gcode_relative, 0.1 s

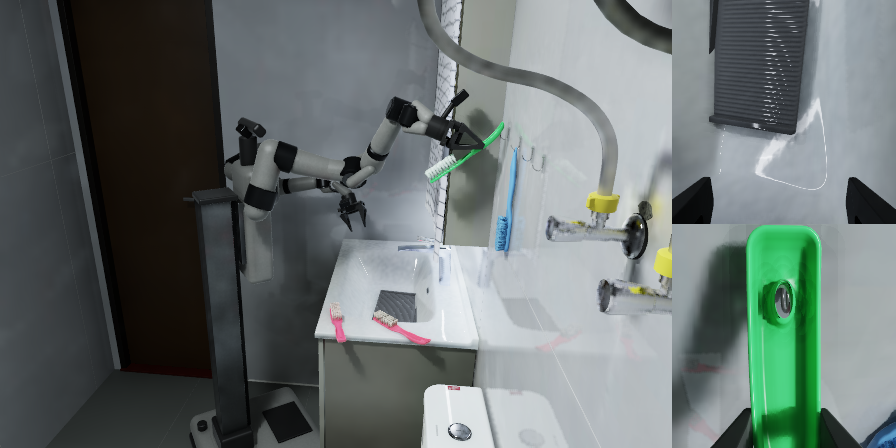R 423 -656 610, 68 -66 -33, -67 -74 11, 26. L 465 22 160, 5 -55 -83, -76 52 -38, 54. Base. Camera -462 -1593 851, 43 84 -34, 89 -46 0

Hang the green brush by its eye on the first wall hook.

T1 G91 G1 X-0.3 Y-0.2 Z-0.5 A0.0 B0.0 C0.0 S0.0
T2 G91 G1 X0.0 Y0.0 Z0.0 A0.0 B0.0 C0.0 S55.0
